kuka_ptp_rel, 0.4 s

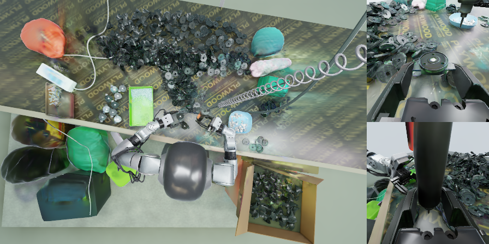R joints -3 -22 0 -21 23 11 63, 220 -49 149, 37 93 -7, 92 -37 -13, 35. L joints -9 65 -37 -20 -39 -3 -18, 219 60 78, 45 -81 -38, -87 -49 1, 60. Camera 144 27 851, 6 1 -100, 11 -99 0

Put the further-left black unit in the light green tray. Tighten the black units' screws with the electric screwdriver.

R: PTP_REL {A1 5.56, A2 -4.53, A3 -9.52, A4 3.56, A5 6.74, A6 -4.56, A7 9.49}
R: GRIP(0.0)
L: PTP_REL {A1 21.23, A2 16.53, A3 20.98, A4 0.00, A5 -15.82, A6 -0.96, A7 2.55}
L: GRIP(19.3)
